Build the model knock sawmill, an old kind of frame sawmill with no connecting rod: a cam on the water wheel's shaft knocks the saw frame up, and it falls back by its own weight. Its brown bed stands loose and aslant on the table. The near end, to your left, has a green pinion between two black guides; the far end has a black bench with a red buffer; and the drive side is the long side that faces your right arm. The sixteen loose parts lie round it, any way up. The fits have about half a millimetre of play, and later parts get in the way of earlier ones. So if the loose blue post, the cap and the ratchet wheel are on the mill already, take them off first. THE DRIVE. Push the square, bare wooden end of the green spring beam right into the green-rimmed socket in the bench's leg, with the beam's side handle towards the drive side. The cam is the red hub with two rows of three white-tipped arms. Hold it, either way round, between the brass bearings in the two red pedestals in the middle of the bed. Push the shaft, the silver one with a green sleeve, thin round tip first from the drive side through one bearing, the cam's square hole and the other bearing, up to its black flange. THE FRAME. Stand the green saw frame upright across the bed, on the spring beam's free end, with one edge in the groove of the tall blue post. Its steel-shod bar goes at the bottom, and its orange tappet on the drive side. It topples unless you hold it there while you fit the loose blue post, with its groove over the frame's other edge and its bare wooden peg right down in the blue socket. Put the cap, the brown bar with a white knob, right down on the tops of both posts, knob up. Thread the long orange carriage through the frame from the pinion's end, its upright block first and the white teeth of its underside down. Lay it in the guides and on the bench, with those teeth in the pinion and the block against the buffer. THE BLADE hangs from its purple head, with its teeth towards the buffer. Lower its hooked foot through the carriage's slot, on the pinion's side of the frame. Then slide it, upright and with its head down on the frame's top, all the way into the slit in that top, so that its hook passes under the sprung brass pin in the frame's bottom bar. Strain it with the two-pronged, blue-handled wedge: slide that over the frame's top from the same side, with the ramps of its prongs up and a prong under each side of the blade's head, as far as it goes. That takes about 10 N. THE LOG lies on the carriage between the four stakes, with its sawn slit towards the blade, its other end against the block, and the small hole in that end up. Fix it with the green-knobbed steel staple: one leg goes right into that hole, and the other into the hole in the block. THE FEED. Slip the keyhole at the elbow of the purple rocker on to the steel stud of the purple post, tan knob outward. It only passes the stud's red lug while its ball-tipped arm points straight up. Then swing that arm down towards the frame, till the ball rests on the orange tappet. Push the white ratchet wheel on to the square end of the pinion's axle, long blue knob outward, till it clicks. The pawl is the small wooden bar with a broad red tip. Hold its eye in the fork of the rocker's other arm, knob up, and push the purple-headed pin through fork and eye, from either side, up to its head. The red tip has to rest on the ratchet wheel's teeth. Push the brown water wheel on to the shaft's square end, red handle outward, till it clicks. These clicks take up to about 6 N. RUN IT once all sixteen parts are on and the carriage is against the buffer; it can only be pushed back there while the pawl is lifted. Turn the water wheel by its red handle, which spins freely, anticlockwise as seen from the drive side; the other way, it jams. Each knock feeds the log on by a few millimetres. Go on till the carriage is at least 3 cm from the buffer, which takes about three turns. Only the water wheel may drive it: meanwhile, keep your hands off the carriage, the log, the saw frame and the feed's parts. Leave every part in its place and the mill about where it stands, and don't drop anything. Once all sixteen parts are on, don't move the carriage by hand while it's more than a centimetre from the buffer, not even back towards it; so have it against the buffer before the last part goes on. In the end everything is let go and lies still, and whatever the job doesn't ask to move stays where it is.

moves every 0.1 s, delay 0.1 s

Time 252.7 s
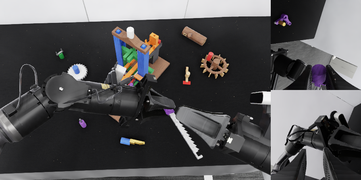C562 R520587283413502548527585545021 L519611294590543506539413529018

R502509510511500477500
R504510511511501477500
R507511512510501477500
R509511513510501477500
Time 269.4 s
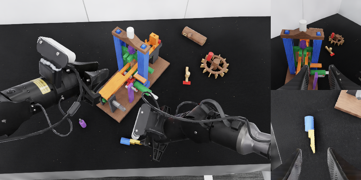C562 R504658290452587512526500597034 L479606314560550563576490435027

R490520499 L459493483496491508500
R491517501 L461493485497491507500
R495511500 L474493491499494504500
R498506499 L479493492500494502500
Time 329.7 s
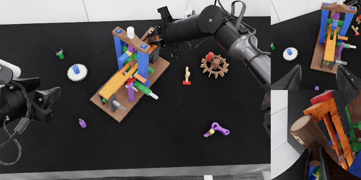C562 R513631361441571539529564428013 L455604303538563568588498453047

R502498502
R502499501
hold
hold
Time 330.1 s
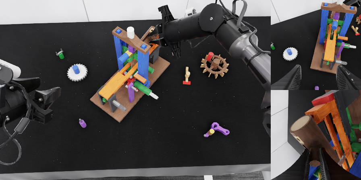C562 R513631361441571539529564428013 L455604303538563568588498453047

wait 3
R498499498
R496499496502499500490
R495500495
R494501494
R493500494
R492501493
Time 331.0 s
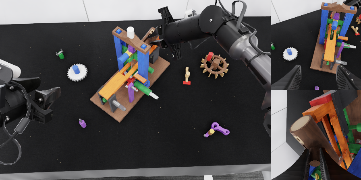C562 R513632360442571539530564429013 L455604303538563568588498453047

R494503494500500502490
R494504495498500503490
R496506496496500505490
R497508497495500505490
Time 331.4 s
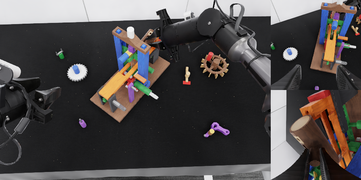C562 R511632359440570539529564429013 L455604303538563568588498453047

R498510498494500506490
R499512499492500506490
R500515499491499506490
R500518499490499505490
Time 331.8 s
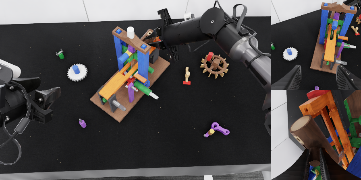C562 R511631359435567536525563427013 L455604303538563568588498453047

R500520500489499505490
R500523500489500505490
R500526500489500504490
R500500500500500500490
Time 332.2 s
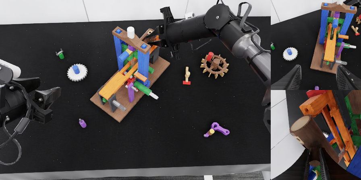C562 R511631360431565533522562424013 L455604303538563568588498453047

R500500500500500500490
R500503500
R500503500
R500503500
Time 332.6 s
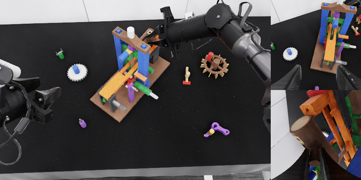C562 R511631360431565532523562425013 L455604303538563568588498453047

R500503500500502498490
R500503499502502496490
R500503498503502494490
R500503498504503493490
R501502498504503493490
R501502498504503493490
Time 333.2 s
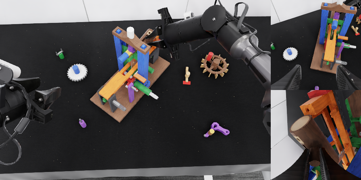C562 R511632359436568536527564428013 L455604303538563568588498453047

R502500499503503495490
R503498501502502496490
R505497503
R506495505500501499490
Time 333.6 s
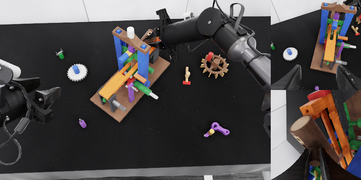C562 R511632359440570539528564428013 L455604303538563568588498453047

R506494506
R504495504
R502497501
hold
